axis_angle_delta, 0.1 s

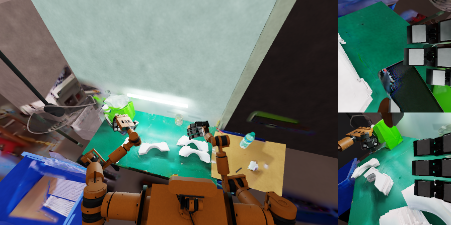R 606 -54 218, -16 99 -3, 9 5 100, 49, tips -132 -51 134, -148 -106 132, -126 -135 130, -103 -161 117. L 615 513 108, -35 16 -92, 10 99 14, 35, tips -130 55 133, -159 127 115, -100 123 123, -77 148 112. Camera -74 73 1258, 63 4 -78, 8 -100 1

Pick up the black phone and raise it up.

right position: 0.0 0.0 0.0; gripper: 4.9; thumb: 0.0 0.0 0.0; index: 0.0 0.0 0.0; middle: 0.0 0.0 0.0; ring: 0.0 0.0 0.0
left position: -0.7 -4.2 3.8; rotation: -0.24 -0.21 -0.95 2.7; gripper: 3.4; thumb: 0.0 -0.1 0.0; index: 0.0 0.0 0.0; middle: -0.1 0.1 0.0; ring: -0.1 0.1 0.0
